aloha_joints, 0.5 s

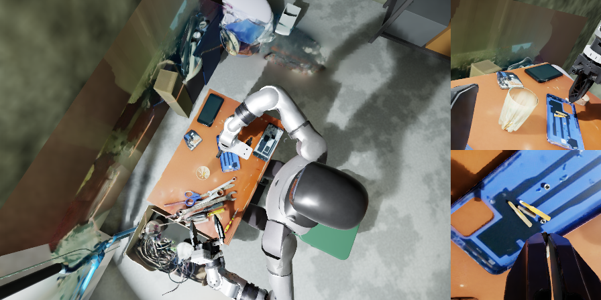R joints -101 -47 109 -3 -8 -23 49, 248 -76 63, 1 2 -100, 0 100 2, 2. L joints 40 61 26 -20 -79 -1 -54, 201 193 191, 65 -76 -1, -71 -62 34, 77. Camera 173 94 933, 9 -19 -98, -90 -44 0
[0.704, 1.064, 0.457, -0.349, -1.375, -0.011, -0.940, 0.95, -1.754, -0.816, 1.898, -0.045, -0.137, -0.393, 0.854, 0.03]

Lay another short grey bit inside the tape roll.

[0.704, 1.064, 0.457, -0.349, -1.375, -0.011, -0.940, 0.96, -1.685, -1.050, 2.095, 0.322, -0.488, -0.812, 0.422, 0.00]
